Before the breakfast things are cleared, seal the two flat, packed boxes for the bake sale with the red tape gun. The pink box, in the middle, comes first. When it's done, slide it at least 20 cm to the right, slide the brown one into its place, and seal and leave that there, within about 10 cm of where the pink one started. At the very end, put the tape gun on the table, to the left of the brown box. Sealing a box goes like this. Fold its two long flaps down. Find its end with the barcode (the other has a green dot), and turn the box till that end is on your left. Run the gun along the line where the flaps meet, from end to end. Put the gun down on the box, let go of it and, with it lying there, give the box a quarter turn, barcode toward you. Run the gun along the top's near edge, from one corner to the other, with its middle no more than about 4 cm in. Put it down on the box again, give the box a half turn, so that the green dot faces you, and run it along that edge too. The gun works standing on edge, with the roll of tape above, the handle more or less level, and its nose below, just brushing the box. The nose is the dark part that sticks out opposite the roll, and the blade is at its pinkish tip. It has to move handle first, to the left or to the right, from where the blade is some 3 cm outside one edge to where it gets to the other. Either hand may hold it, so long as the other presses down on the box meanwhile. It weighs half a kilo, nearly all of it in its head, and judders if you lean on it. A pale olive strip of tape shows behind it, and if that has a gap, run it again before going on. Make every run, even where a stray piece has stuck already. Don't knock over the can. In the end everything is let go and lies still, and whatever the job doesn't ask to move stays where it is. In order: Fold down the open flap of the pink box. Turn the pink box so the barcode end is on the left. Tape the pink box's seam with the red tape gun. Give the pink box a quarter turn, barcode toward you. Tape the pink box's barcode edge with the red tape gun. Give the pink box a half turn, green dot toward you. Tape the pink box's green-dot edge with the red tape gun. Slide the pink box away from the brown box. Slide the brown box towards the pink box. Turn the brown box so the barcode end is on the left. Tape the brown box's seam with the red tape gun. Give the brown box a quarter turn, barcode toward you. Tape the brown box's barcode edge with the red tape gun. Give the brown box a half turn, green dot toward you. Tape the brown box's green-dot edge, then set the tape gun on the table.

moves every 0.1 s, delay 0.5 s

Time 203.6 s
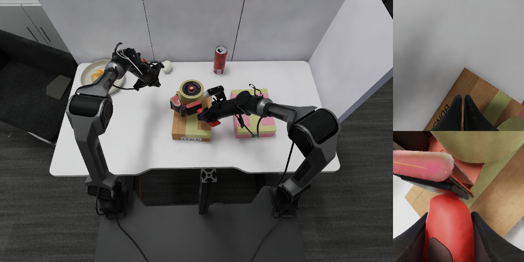C563 R504703374438575522570541559033 L460698409533591523576459550000

R498493503524494490490
R499492505525494490490
R499492507525495490490
R500491507525494490490
R500490507525495490490
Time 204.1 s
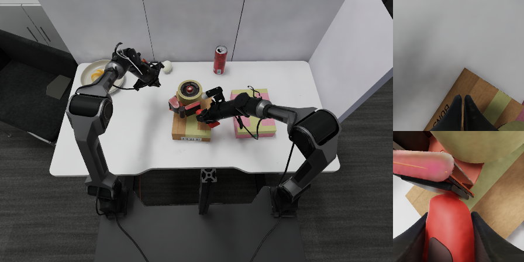C563 R503702372439575525569535564033 L460698409533591523576459550000

R499489508526495490490
R499488508526495491490
R499487509526495491490
R499486509527496492490
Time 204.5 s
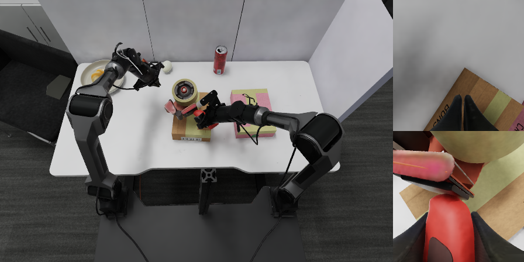C563 R501700372443573537565512575033 L460698409533591523576459550000

R498485510527496492490
R498484510528497493490
R498482510528497494490
R498482510528498495490
